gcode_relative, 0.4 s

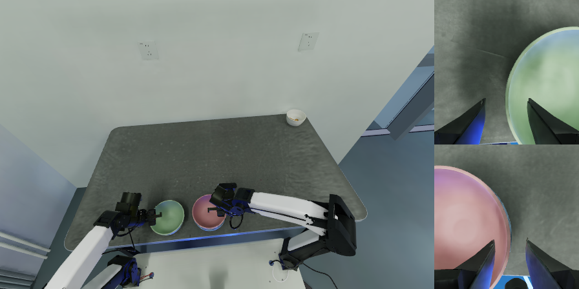R 189 -82 103, 33 9 -94, 0 -99 -10, 28. L 190 249 81, 34 -12 -93, 1 -99 13, 39. Camera -120 -28 864, 66 -4 -75, -9 -100 -2

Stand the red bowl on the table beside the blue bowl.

T1 G91 G1 X3.7 Y0.5 Z-7.5 A-0.1 B-0.2 C0.1 S0.0
T2 G91 G1 X-13.8 Y4.3 Z41.0 A0.0 B-0.1 C0.0 S39.7
